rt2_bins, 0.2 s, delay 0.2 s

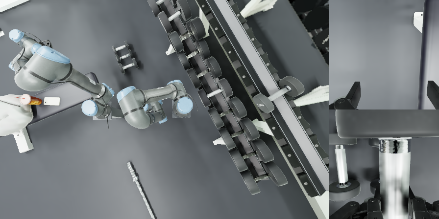R 15 -27 301, 0 0 -100, -93 -38 0, 33. L 436 703 604, 0 0 -100, -93 -37 0, 87. Camera -127 -185 1708, 10 -1 -99, -3 -100 1

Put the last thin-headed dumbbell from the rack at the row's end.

0 103 125 96 128 128 128 255 128 128 128 128 128 128 0
